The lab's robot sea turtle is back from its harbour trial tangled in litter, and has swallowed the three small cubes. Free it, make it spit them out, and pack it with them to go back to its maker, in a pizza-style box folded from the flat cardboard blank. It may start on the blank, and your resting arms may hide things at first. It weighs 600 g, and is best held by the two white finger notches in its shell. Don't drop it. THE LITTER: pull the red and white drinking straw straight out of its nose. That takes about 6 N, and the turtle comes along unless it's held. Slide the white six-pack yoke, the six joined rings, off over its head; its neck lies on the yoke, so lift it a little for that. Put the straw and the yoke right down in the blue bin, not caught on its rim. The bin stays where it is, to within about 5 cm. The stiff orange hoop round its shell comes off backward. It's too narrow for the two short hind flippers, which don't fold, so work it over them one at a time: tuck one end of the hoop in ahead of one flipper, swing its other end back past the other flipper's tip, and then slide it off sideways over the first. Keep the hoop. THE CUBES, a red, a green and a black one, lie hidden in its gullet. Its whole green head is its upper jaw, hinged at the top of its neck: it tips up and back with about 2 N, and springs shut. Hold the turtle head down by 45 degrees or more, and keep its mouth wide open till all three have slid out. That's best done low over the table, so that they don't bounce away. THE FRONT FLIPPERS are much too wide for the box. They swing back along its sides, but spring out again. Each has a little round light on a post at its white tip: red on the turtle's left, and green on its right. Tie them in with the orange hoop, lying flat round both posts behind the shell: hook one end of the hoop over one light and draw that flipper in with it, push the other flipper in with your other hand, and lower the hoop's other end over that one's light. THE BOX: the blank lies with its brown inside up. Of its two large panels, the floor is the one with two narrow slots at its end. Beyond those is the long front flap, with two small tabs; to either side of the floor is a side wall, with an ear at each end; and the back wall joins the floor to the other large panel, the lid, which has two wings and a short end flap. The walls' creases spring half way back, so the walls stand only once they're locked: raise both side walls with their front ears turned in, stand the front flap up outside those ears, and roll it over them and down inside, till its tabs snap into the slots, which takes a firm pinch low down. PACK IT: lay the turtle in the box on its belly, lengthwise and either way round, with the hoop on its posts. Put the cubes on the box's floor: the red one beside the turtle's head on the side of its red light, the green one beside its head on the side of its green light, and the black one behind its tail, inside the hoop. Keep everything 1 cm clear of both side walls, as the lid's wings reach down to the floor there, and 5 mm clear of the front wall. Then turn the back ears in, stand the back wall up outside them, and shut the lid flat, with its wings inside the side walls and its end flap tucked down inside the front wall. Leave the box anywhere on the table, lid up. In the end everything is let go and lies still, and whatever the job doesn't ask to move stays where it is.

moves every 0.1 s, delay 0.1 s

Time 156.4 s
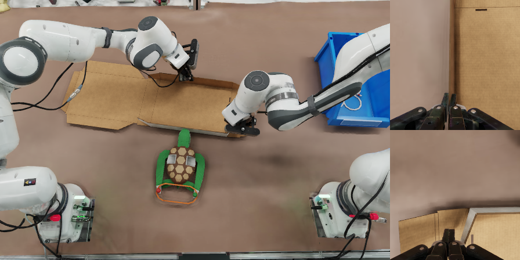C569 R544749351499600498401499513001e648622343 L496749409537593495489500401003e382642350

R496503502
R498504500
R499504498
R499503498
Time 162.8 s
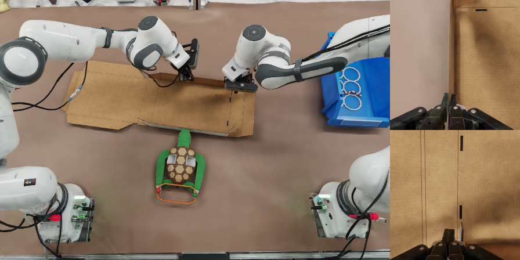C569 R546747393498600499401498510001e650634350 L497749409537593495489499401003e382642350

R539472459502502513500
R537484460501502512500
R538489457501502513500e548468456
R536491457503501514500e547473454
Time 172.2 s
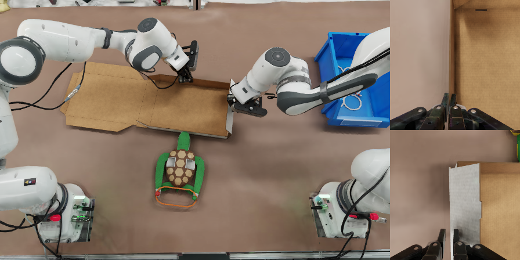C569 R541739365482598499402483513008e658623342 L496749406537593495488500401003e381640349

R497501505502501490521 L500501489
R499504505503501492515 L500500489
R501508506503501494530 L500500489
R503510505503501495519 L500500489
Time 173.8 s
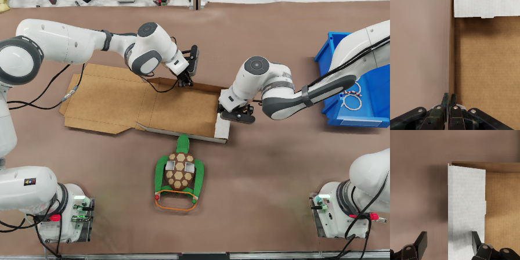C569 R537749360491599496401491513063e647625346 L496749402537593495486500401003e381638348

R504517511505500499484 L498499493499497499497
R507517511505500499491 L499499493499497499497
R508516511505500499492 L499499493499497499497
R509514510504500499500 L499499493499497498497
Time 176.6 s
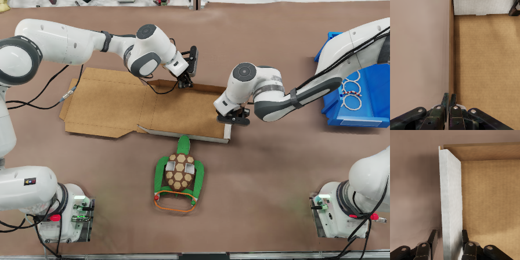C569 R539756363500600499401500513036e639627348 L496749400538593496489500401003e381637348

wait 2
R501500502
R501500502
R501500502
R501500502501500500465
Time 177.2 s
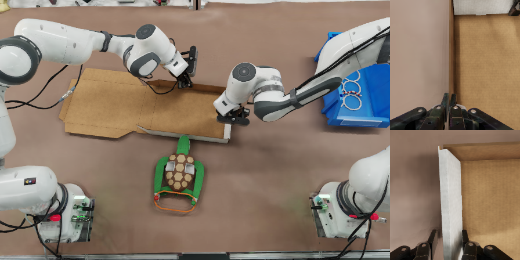C569 R539756363500600499401500513036e639627348 L495749400538593496490500401003e380636347

R501500502501500500465
R501500502501500500465
R502501500501500500481
R501500501501500501492
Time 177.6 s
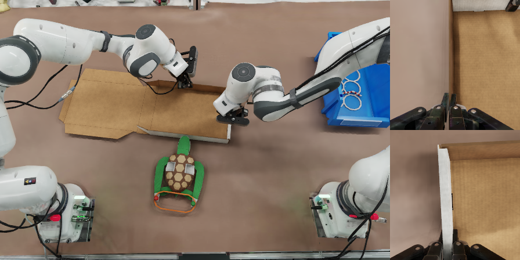C569 R539756363501600499401501513009e639627348 L495749400538593496489500401003e380636347

R501500501501500501492
R501500501500500501492
hold
hold
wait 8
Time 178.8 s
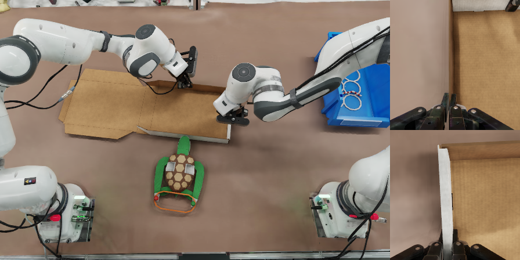C569 R538756363500600499401500513009e639627348 L495749400538593496489500401003e380636347

hold
hold
hold
hold
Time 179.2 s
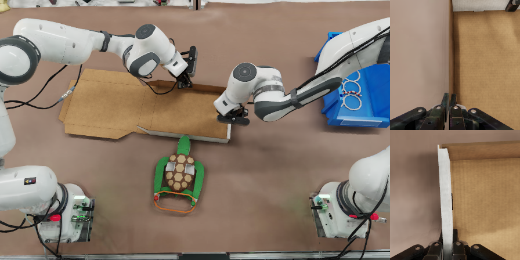C569 R538756363499600499401499513009e640627348 L495749400537593496490500401003e380636347

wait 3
R502500504 L501501505
R502500508 L501501509
R501500512 L501501513
R501500515 L500502516
R500501516 L499502517
R499501516 L498503517
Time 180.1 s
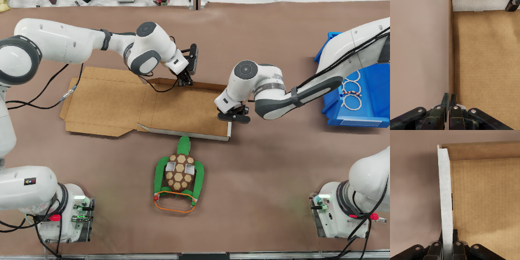C569 R539756366499600500401499513009e640628348 L496748403537593496489500401003e381637348

R499502516 L498504517
R499502516 L498505516
R499502511 L498505512
R499501507 L498505508
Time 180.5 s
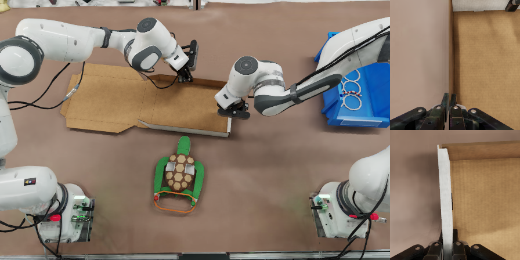C569 R539756370498600500401498513009e641629348 L496748407537593497489501401003e381639349

R499501503 L498505504
L498504503
L498503502
L498503502
R499500501499500498524 L498503502499501499529
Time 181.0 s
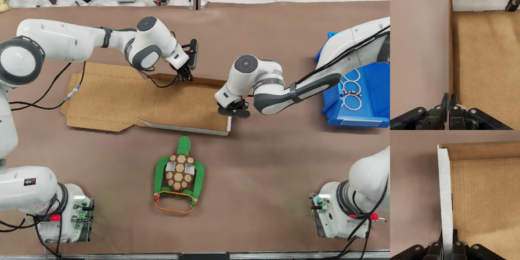C569 R539756372498600500401498513009e641629349 L496748408537593497489501401003e381640349

R499500500499500498524 L498504501499501499529
R499500499499500498524 L498504501499500499528
R493499497499500501513 L501501502499499498517
R489498494 L503500502499498497506
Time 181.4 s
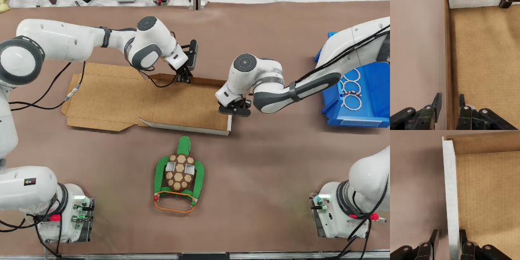C569 R542757373502600501401502514032e641630349 L494749408536593496487500401028e381640349

R488498493 L504500502499498497500
R488498493 L504500502499498497500
R488498493 L504500502499498497500
R488498493 L504500502498498497500
R489498494 L504500502498497497500
R492498496 L504500502499497497500
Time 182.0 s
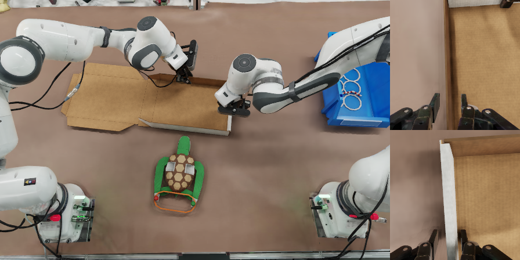C569 R540757372501600500401501514033e640630349 L494749408535593495487500401031e381640349

R496499499 L505499503499497497500
R499489501 L505490503499497497500
R500478501 L505481503499497497500
R501468501 L505472503499497497500
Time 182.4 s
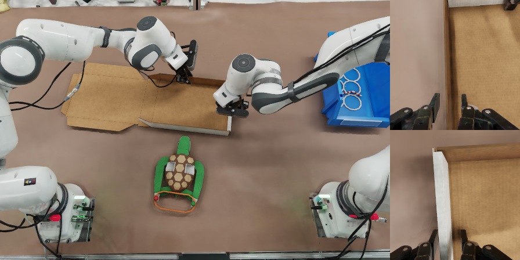C569 R538755371499600499401499514033e640629349 L494748408536593495487500401031e381639349

R504461502 L503465503499498498500
R510452503502498497500 L500462503
R512445503503498496500 L497461503
R507447493504499496500 L494464503500497499500
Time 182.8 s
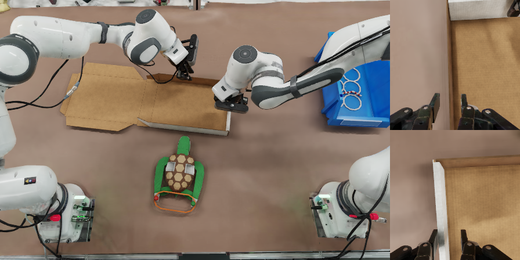C569 R535744371496600497401497514033e642626347 L495739408536593495487500401031e379636347

R501453483505499495500 L490468502500497498500
R500465478506499495500 L489474501500497498500
R496480471506499494500 L486478499
R493490467507501495500 L485479499
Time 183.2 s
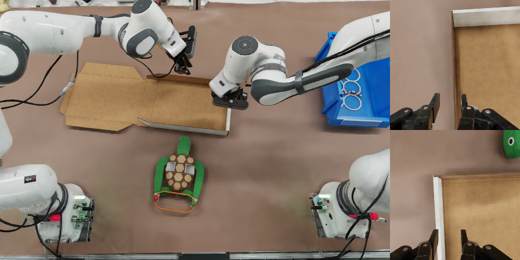C569 R531732367496600498401496512033e642621343 L493732410537593495487500401031e377632346

R488497464507502495500e473477480 L484478498
R493498473507502495500e477480482 L488482498
R490498475508502496500 L488482499
R488498476508502496500 L488481499
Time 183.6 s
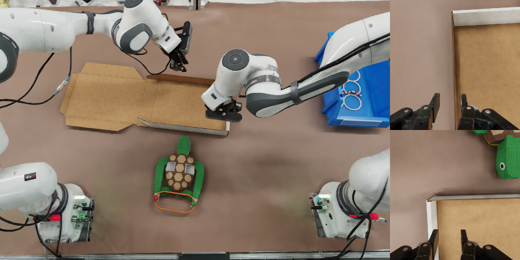C569 R525731355498600501401498511033e636618340 L489727410537593495487500401031e373629344

R485498472508502496500 L486479499
R490499480508502497500 L488482499
R488498480508502497508 L492487499
R486498480509503497508 L496492499
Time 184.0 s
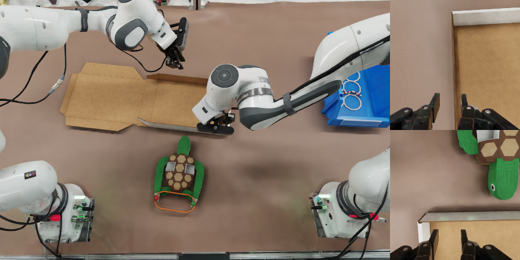C569 R518731344500600503401499511033e629616338 L485723410537593495487500401031e371627342

R482497477510503498508 L499495498
R486497485509502498500 L500495499
R485496485510502498505 L500495500
R483495485511502498505 L500494500
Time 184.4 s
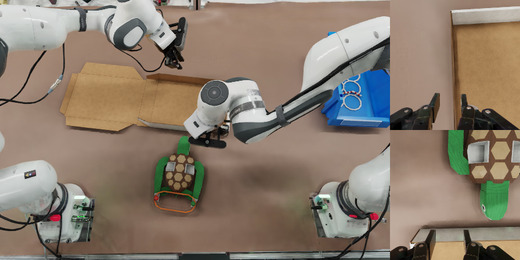C569 R513731335500600505401499512041e622615336 L485723410537593495487500401031e371626342

R480496481511502498505 L500494500
R485496489510502498500 L500494500
R484495488511502498505 L500494501
R482495488512502498505e472494480 L500494501
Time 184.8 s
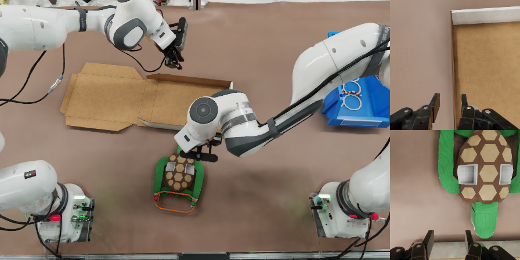C569 R506731325501600508401500512046e615615333 L485723409537593495487500401031e371626342

R478495484512502498505 L499495501
R483495491511501498500 L499496501
R481494489512501499510 L499496501
R479494488512502499510 L500496501
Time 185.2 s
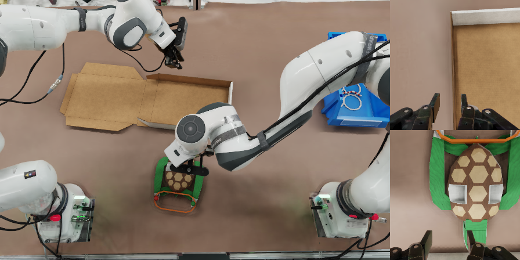C569 R500731316502599511401501512051e607616329 L485722409537593495488499401031e371626342

R478494486512502499510 L500496501
R481495490511502500500 L500497501
R482496491510501500510 L500497501
R484497495509501500510 L501497501
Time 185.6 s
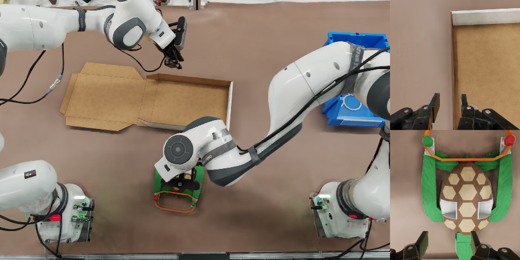C569 R494730308503599516401501512061e599617325 L485722409537593495488499401031e371626341

R485498498508502500510 L501497502
R486499499507502500500 L501497502
R487500500506502501500 L501498502
R489501501506502501500 L501498502
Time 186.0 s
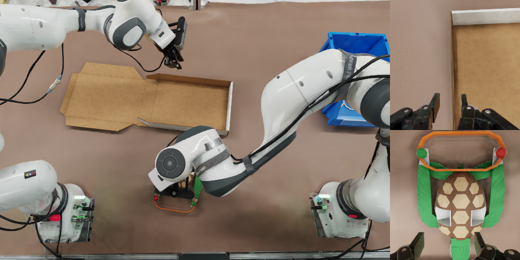C569 R491729303504598520401501512070e595617321 L485722409537593495488499401031e371625341

R491502503506502501500 L501498502
R491502503506502500500 L502498502
R491501503506501500500 L502497502
R491501503505501500500 L501498501
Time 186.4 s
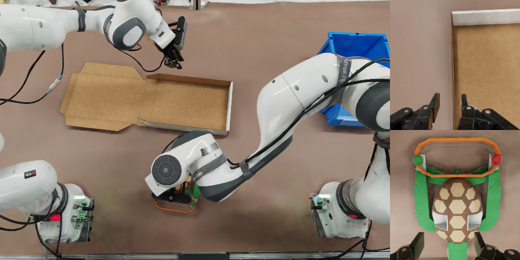C569 R489730300504598521401501512070e593618320 L485722409537593495488499401031e370625341

R492501505505502501500 L500498501
R494501508505502501500
R496501510505502501500 L500499501
R497500510505502501500 L501499501
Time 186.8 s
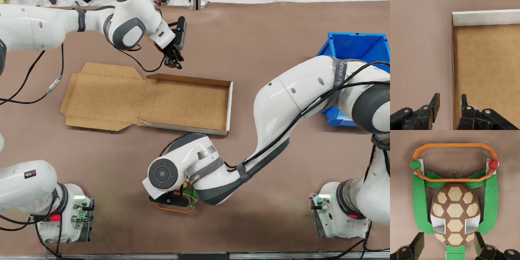C569 R487730299504598521401502512070e591619319 L485722409537593495488499401031e370625341

R497500510505502501500 L501499501
R497500510505501501500 L501498502
R497500510505501501500 L501498502
R497500510505501501500 L501498502
R497500510505501501500 L501498502
R497500510505501501500 L501498502
R498501507504501501500
R499501504
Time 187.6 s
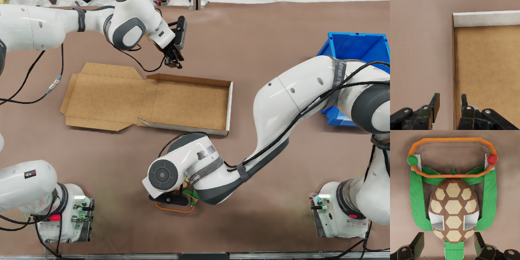C569 R487730301503597524401500513070e591619320 L485721410538592495489500401031e370625341

hold
hold
hold
hold
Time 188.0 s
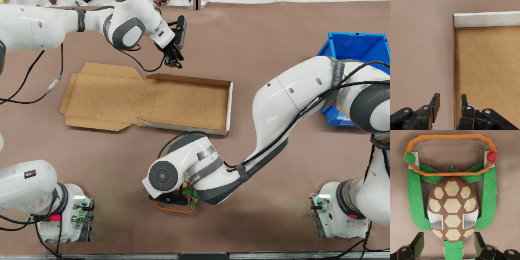C569 R487730301503597525401500513070e591620320 L485721410538592496489500401031e370625341

hold
hold
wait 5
R500510502 L500501492498495506500
R500520505 L500502483496490512500
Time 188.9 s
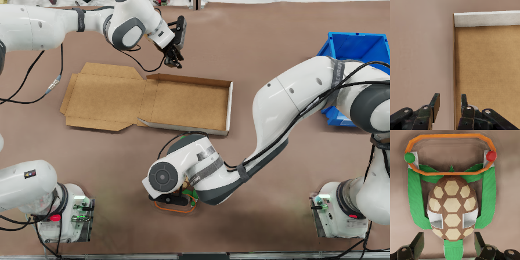C569 R487730301503597526401500513070e590620320 L485721410538592496489500401031e371624340

R500529507 L500502476495485517500
R500536507 L501499472495483520500
R499538506 L500497472496482521500
R497537505 L498496474496481521500
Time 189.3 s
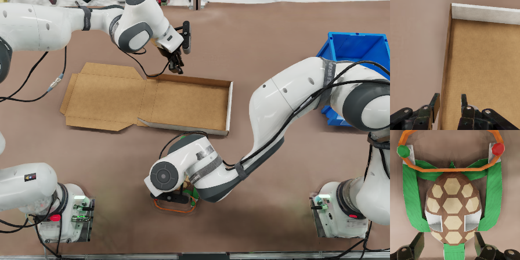C569 R487737304504596526401501513070e589623322 L486723403526596494502494400031e378620337

R496531504 L497497476495481521500
R496525504 L498499478494481521500
R496518503 L500500480494482519507
R496513503 L502502482494484516507
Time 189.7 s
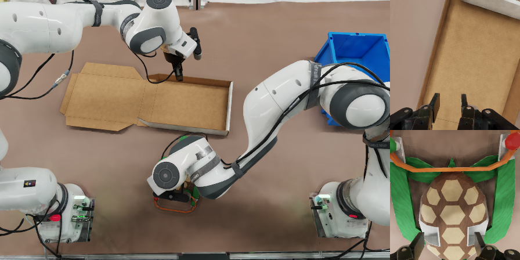C569 R488746305505597526401501513070e587628324 L485722394506600493522491403031e387615332

R496510502 L503503485494487513506
R496507501 L502504491495491509500
R496506501 L502504494496492507500
R496506501 L502505494496492507500
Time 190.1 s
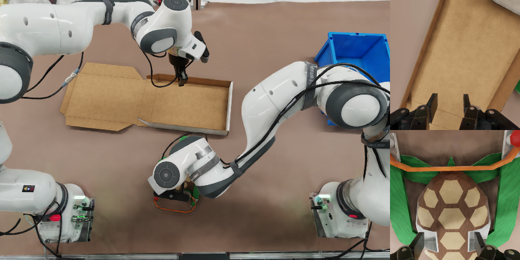C569 R488749306505597525401501513070e586629324 L485721389495599489534491406038e393615331

R496507502 L502506493495492507500
R496508502 L504507491495492508500
R496508502 L506507491495492508500
R496507501 L507508492495493506500
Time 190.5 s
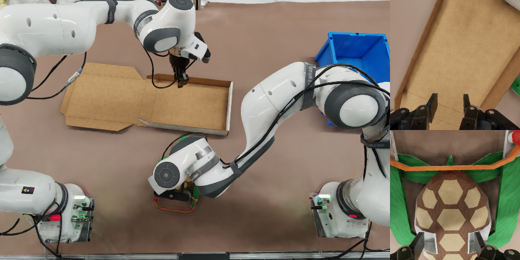C569 R488750306505597526401501513070e586630325 L483721386490598486540491409038e395616330

R496505501 L508509495496495504500
R496504500 L507510499496496503500
R496503500 L505510501496497502500
R498502501 L505510501497498502500
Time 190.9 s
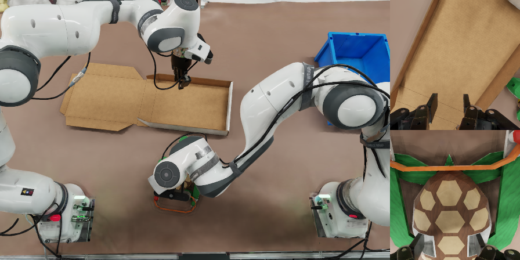C569 R487751306504597525401501513070e585631325 L484720384487598484544491410038e397616330

R498501501 L506510501497498501500
L506510500497498501500
L506510500497498501500
L506510500497498501500
L506510500497498501500
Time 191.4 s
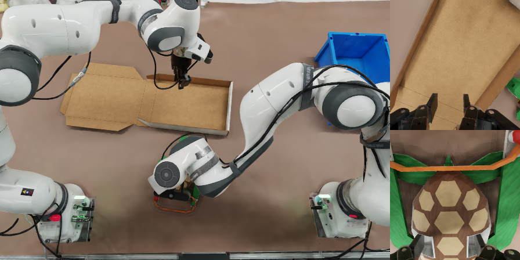C569 R487751306504597525401501513070e585631325 L484721385487598483544491411038e397617331

L506510500497498501500
L505509500498499501500
L505507501
R500498501 L503504501
